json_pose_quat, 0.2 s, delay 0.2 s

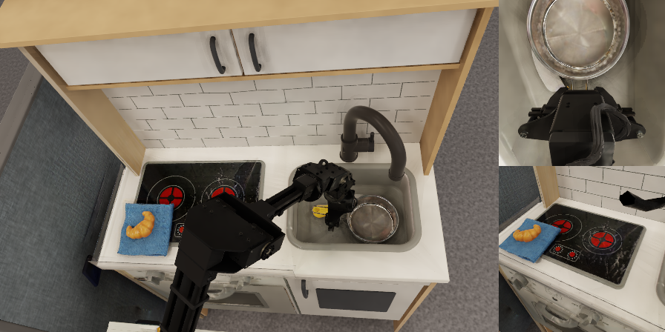R 333 -218 28, 1 0 -100, -99 12 -1, 35. Camera 1 -237 808, 48 23 -85, 13 -97 -19
{"arm": {"position": [0.333, -0.218, 0.028], "rotation": [0.001, -0.664, 0.748, -0.003], "gripper": 0.035}}

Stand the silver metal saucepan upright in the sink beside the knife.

{"arm": {"position": [0.330, -0.216, 0.086], "rotation": [-0.001, -0.663, 0.748, 0.002], "gripper": 0.056}}
